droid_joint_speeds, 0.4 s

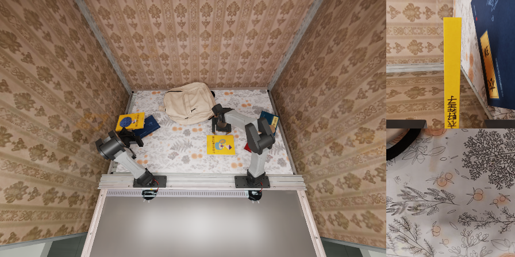R joints 28 110 75 -43 8 28, 317 -145 26, 24 -3 -97, -2 -100 3, 74. L joints 44 109 17 79 42 97, 331 518 78, 99 4 -16, -16 -1 -99, 12. Camera -171 4 956, 50 4 -87, 1 -100 -4

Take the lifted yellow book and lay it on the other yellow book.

[0.00, -0.01, 0.08, -0.04, 0.00, -0.01, 0.00, -0.01, 0.03, -0.01, 0.05, -0.02, -0.01, 1.00]
